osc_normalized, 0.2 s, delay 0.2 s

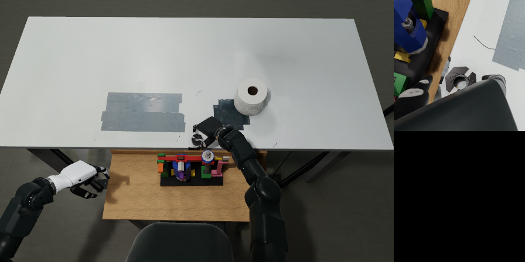R 587 -14 35, -14 52 -84, 93 35 7, 66, tips -15 69 196, -8 146 189, -19 101 133, -40 110 125, -61 122 120. L 331 295 177, -34 -71 -61, 89 -45 3, 60, tips 62 77 160, 54 168 157, 50 112 118, 72 114 107, 94 120 97. Camera 77 -37 1145, 44 2 -90, 5 -100 0

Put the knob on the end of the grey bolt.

[-0.001, -0.001, -0.003, 0.000, 0.000, 0.000, -0.46, 0.000, 0.000, 0.000, 0.000, 0.000, 0.000, 0.000, 0.000, 0.000, 0.000, 0.000, 0.000, 0.000, 0.000, 0.000, -0.016, 0.033, -0.004, 0.021, -0.005, -0.004, -0.31, 0.000, 0.000, 0.000, 0.000, 0.000, 0.000, 0.000, 0.000, 0.000, 0.000, 0.000, 0.000, 0.000, 0.000, 0.000]
